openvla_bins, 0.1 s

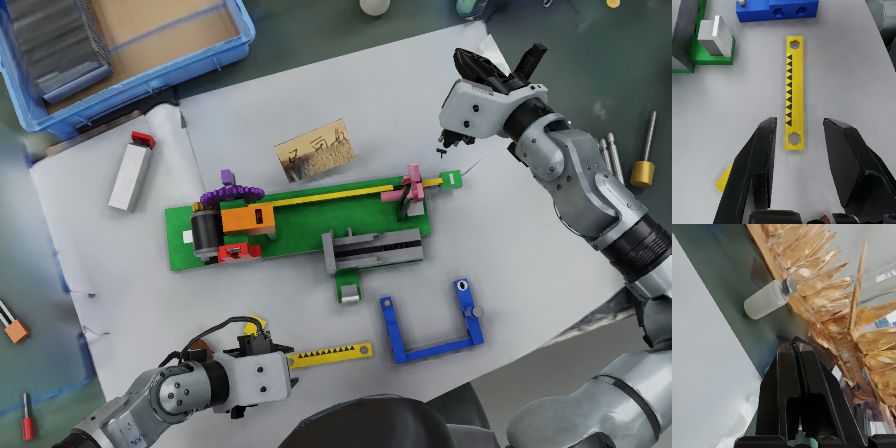R 144 -189 698, -49 -72 49, 34 -68 -65, 0. L -58 174 754, 69 0 72, 15 98 -15, 30. Camera 824, 0 -18 -98

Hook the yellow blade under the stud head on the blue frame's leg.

128 128 128 128 128 128 0 129 127 129 128 128 127 97
